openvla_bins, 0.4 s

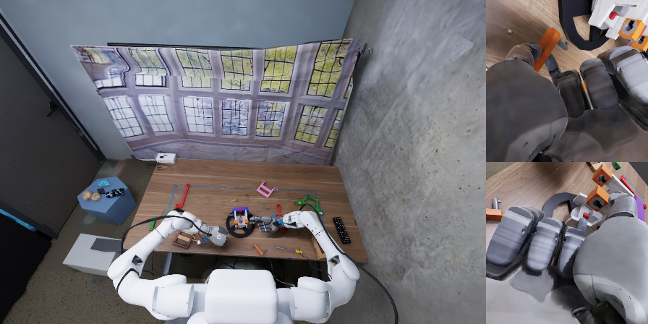R 51 358 1246, -100 6 -8, 2 -65 -76, 43, tips -57 -142 233, -53 -194 234, -23 -147 130, -4 -151 127, 16 -156 123. L -129 454 1218, 8 19 98, 99 12 -11, 7, tips -63 158 219, -63 173 220, -30 149 127, -9 149 125, 11 154 120. Camera 1293, 1 -65 -76

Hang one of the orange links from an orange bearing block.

128 128 128 128 128 128 123 128 128 128 128 128 128 128 128 128 128 128 128 128 128 128 139 85 127 124 101 93 0 128 128 128 128 128 128 128 128 128 128 128 128 128 128 128
